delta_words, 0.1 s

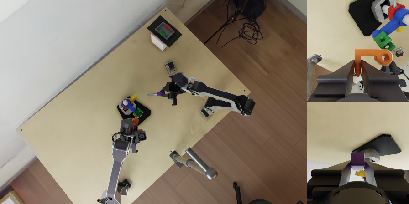R 49 1379 314, -75 66 -6, 8 0 -100, 22. L -77 1256 91, 26 91 32, -18 -28 94, 12. Camera 1495, 0 98 19, 100 0 0

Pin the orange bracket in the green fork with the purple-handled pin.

R left 10 up 17 away 1 ccw 8 tipleft 1 close 15 L right 5 up 10 away 13 tipaway 2 ccw 5 tipright 8 close 12
